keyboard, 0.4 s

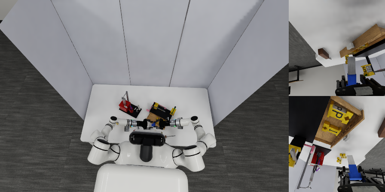R 92 1308 452, -88 47 9, -2 15 -99, 36. L 55 1330 457, 92 38 5, 1 -15 99, 45. Camera 1458, 0 88 48, 100 0 0

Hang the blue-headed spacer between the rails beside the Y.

R> d11 r5 l1 x11 L> a15 r7
